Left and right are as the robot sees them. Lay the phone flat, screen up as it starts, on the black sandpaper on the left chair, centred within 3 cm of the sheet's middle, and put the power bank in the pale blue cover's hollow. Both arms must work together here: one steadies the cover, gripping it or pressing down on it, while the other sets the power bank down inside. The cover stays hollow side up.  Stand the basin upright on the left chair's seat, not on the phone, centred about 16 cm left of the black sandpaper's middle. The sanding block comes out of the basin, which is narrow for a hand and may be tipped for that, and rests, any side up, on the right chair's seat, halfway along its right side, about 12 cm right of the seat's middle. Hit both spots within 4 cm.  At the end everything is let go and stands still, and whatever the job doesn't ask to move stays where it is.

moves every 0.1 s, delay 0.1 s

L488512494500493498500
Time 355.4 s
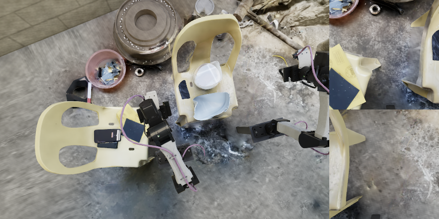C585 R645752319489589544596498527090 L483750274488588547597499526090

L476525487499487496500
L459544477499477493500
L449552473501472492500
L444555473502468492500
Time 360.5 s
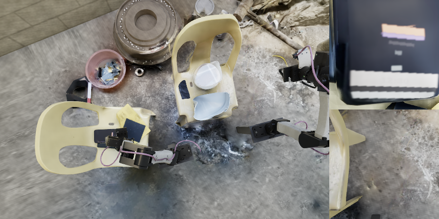C585 R645752319489589544596498527090 L426850233468593518493479597090

L495496506
L496497505
L498499503
L500499503
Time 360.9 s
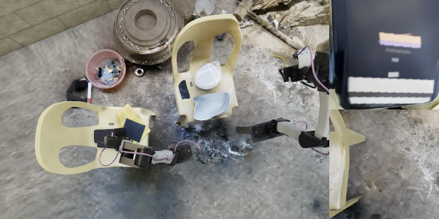C585 R645752319489589544596498527090 L425849233468593518492479597090

L500499503
L499499503
L499499503
L499499503
L499499502
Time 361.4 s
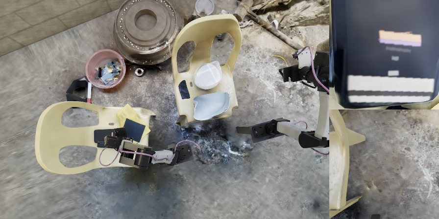C585 R645752319489589544596498527090 L425849234468593518492479597090

L498499501
L498499500
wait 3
L498500503
L497501506
L497501510
L498502512
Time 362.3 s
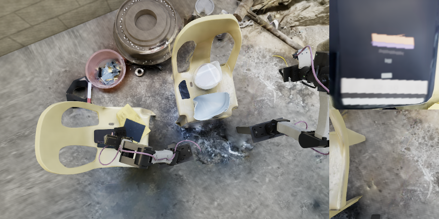C585 R645752319489589544596498527090 L424848236467593518493478597090

L500504512
L500505513
L498496509
L496487505
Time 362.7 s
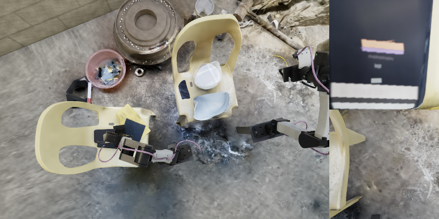C585 R645752319489589544596498527090 L423848237467593515491482598090

L490477501503502497500
L484468497502502496500
L476460496501503494500
L475459493499504491500
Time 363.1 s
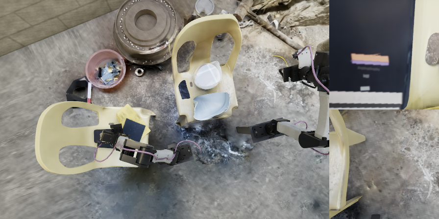C585 R645752319489589544596498527090 L416841238468593517492480598090

L482477492499504489500
L491495492499504488500
L504516492499504487500
L510528493499503488500
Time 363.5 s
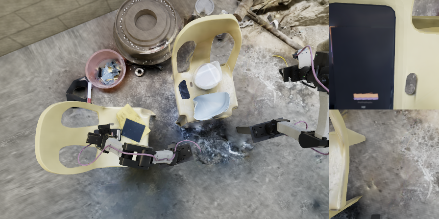C585 R645752319489589544596498527090 L405832237470594517493480598090

L512523495499503491500
L508512497500502495500
L503504498501502497500
L502503498
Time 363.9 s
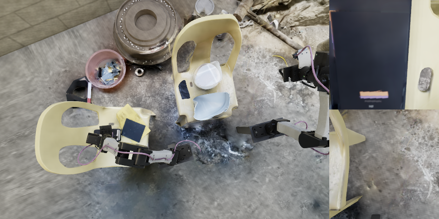C585 R645752319489589544596498527090 L408837236476596516493482598090

L502503498
L504504497
L504504498
L504504499
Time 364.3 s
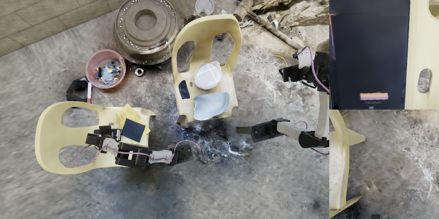C585 R645752319489589544596498527090 L408837236477596517494481598090

L502502500
hold
hold
hold
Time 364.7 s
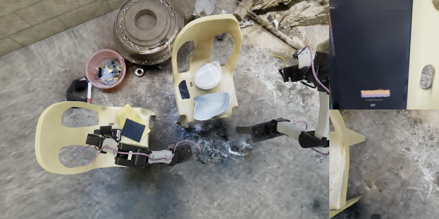C585 R645752319489589544596498527090 L408838236479596517494481598090

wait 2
L514502498501499503500
L528505497502498505500
L540506495503498506500
L533497498504498510500
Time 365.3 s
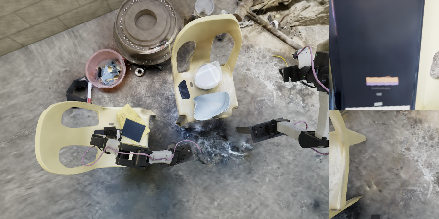C585 R645752319489589544596498527090 L420844233483597516493482598090

L512492503505498514500
L502495505504498515500
L495501506504498512500
L493506505503498509500
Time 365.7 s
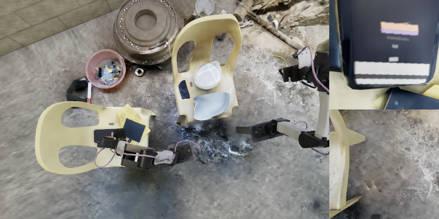C585 R645752319489589544596498527090 L427845232476595518493479598090

L491503505502499508500
L494502505502499505500
L499501503501499503500
L500500503
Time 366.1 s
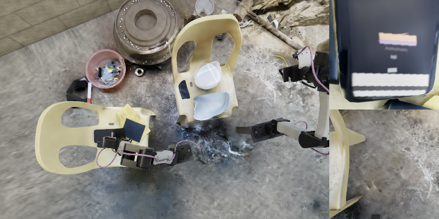C585 R645752319489589544596498527090 L425846233471594519494478597090

L501501503
L503501503
L503501502
L501500502
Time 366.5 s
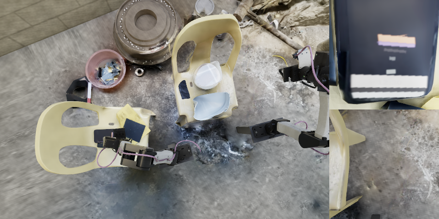C585 R645752319489589544596498527090 L425846233470593520493477597090

hold
hold
hold
hold
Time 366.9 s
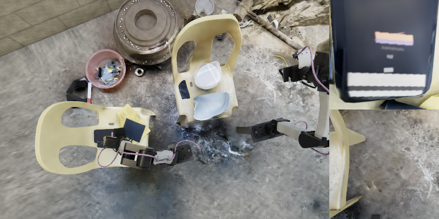C585 R645752319489589544596498527090 L425846234470593520493477597090

hold
L499503500
L499506501
L499509502
L499512502
L498509505
L496505508
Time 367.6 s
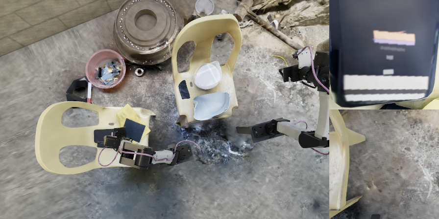C585 R645752319489589544596498527090 L425849234470593520493477597090

L495501511
L493499512
L493499511
L493499512
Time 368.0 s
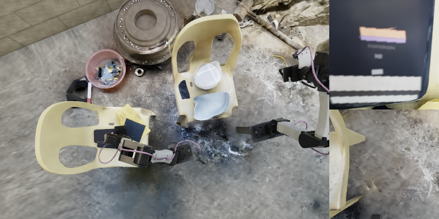C585 R645752319489589544596498527090 L425850237470594519493478597090

L493499511
L494499510
L493498509503501501500
L493498509503502501500
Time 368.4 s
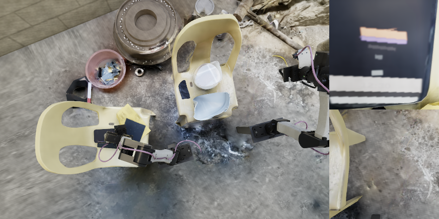C585 R645752319489589544596498527090 L425850237470594517491480598090

L493498509503502501500
L494498509503502502500
L494498509503502502500
L494498509503502502500
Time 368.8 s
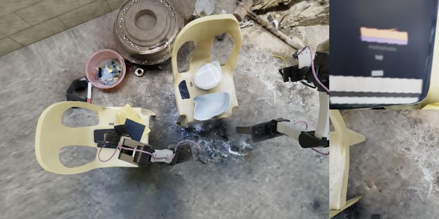C585 R645752319489589544596498527090 L425850237471594516491480598090

L494498509503502502500
L494498508503502502500
L494496505503501503500
L494496504502501503500
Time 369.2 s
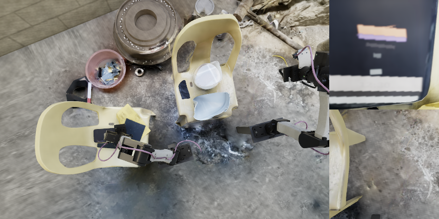C585 R645752319489589544596498527090 L425850239472594517491479597090

L494496504502501503500
L494496504502501503500
L494496503502501503500
L494497503502501503500
L495497501
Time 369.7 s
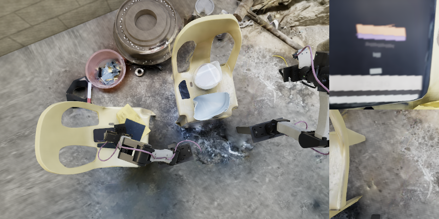C585 R645752319489589544596498527090 L425850240471593521493476597090

L496498497
L497499494497499501500
L498500492496498501500
L498500492496498501500
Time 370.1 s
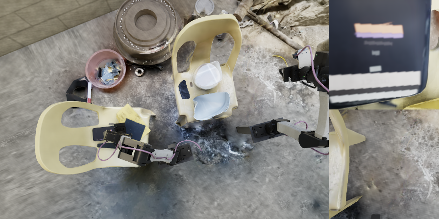C585 R645752319489589544596498527090 L424849242471593523494474596090

L499500493497499500500
L499500494
L500500495
L501500497
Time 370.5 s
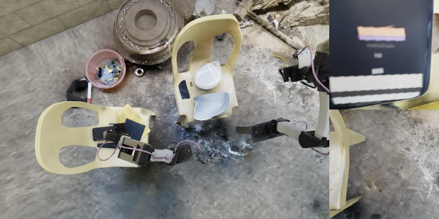C585 R645752319489589544596498527090 L424849241469593521494476597090

L502500498
L503501499
L503501499
L503501499
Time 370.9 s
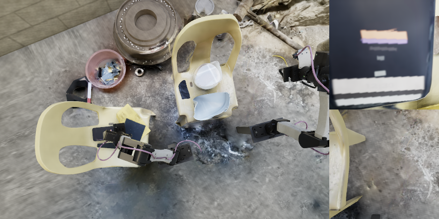C585 R645752319489589544596498527090 L423849241469593520494477597090

L504501500
L504501500
L504501500
L504501499
L499493498500498499500
L495485496500496500500
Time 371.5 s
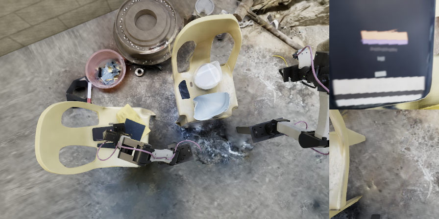C585 R645752319489589544596498527090 L423849241469593520494477597090

L489476495500495499500
L484470495500494498500
L481470496498496493500
L484474497496498488500
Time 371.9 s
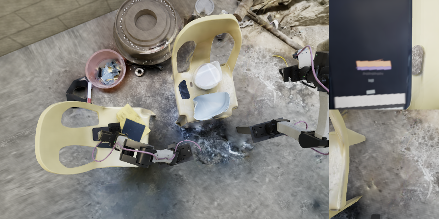C585 R645752319489589544596498527090 L413839242464591521493475597090

L488488495495499485500
L493502492494499484500
L506524488494499483500
L516537486494500483500
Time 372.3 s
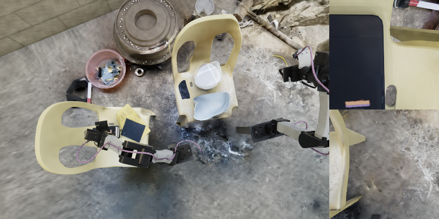C585 R645752319489589544596498527090 L400829243465591520492476597090

L522533487495500485500
L519524490496500489500
L514515493497500492500
L512513495498500494500
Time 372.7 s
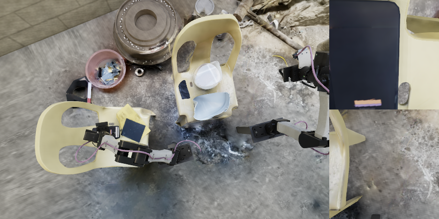C585 R645752319489589544596498527090 L403834241471594518491479597090

L512514494498499494500
L513514494498499493500
L513514494498499493500
L511511495498499495500
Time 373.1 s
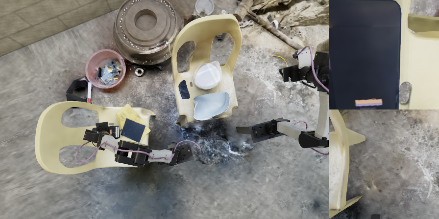C585 R645752319489589544596498527090 L404836241474595517490480597090

L507506497499500497500
L503502499
L502501500
L502501500
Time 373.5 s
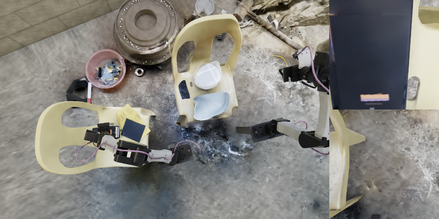C585 R645752319489589544596498527090 L405837240476596516489481598090

L502501500
hold
hold
hold
hold
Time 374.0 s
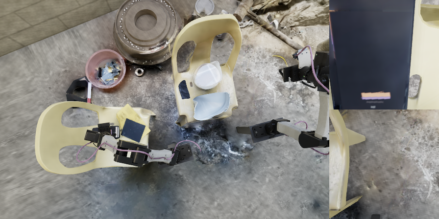C585 R645752319489589544596498527090 L406838240477596516489481598090

hold
L497508496500500502500
L494516492501500503500
L493522492501499504500
L492524494501500504500
L491520499501500504500
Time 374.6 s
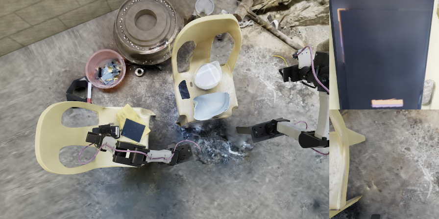C585 R645752319489589544596498527090 L407844237477596515488482598090

L490516502501501504500
L490514503501500504500
L491514502501500504500
L492509502501500503500
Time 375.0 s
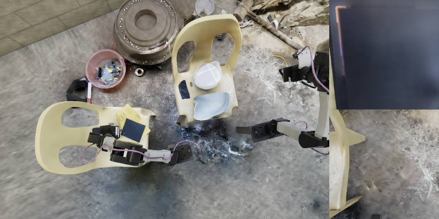C585 R645752319489589544596498527090 L406850237476596515489481598090

L493504502501500503500
L494500502
L494500502
L495500504
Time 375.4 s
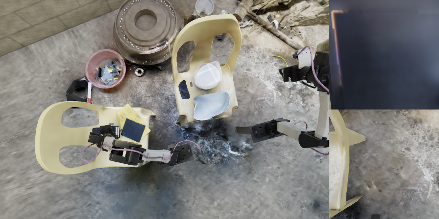C585 R645752319489589544596498527090 L405850237475595516489481598090

L496500506
L496500508
L496499509
L495501508496499501500
L495503508491499500500
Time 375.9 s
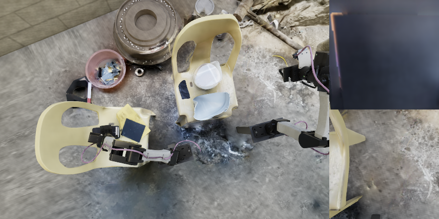C585 R645752319489589544596498527090 L405851237474595516489481598090

L495505508486499499500
L499507505483499498500
L501505500487498498500
L501501499493498499500
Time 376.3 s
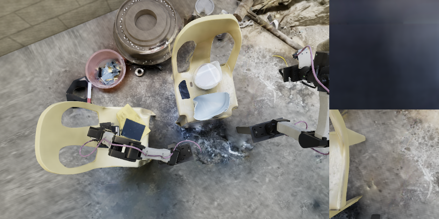C585 R645752319489589544596498527090 L403852239475597502490495599090

L500499499497498500500
hold
L499499501
L499499501
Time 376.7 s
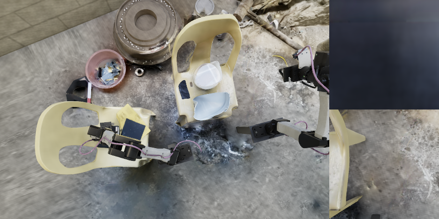C585 R645752319489589544596498527090 L403853238475597501490497599090

L499499501
L499499502
L499499502
L499499502
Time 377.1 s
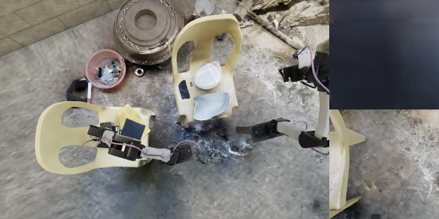C585 R645752319489589544596498527090 L404853238475597500488497599090

L498499501
hold
hold
hold
